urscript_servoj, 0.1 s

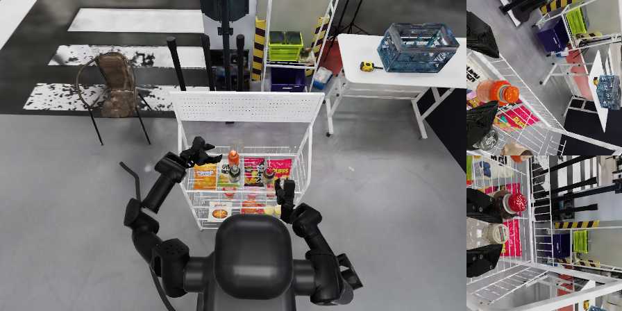R joints 6 -31 18 -129 -53 42 -50, 498 -187 151, 87 -4 -50, -4 -100 1, 29. L joints -43 43 -45 -83 43 34 -27, 644 160 180, 58 -62 -53, -73 -68 1, 66. Camera -81 36 1362, 51 3 -86, 5 -100 -1
servoj([0.0965, -0.5454, 0.3128, -2.2570, -0.9276, 0.7334, -0.8726]) # right
rq_move(178) # right
servoj([-0.7577, 0.7553, -0.7843, -1.4568, 0.7523, 0.5853, -0.4708]) # left
rq_move(76) # left

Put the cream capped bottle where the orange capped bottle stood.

servoj([0.1170, -0.5244, 0.3739, -2.3006, -0.8980, 0.7326, -0.8994]) # right
rq_move(217) # right
servoj([-0.6684, 0.8565, -0.6959, -1.6525, 0.8719, 0.6847, -0.2934]) # left
rq_move(75) # left
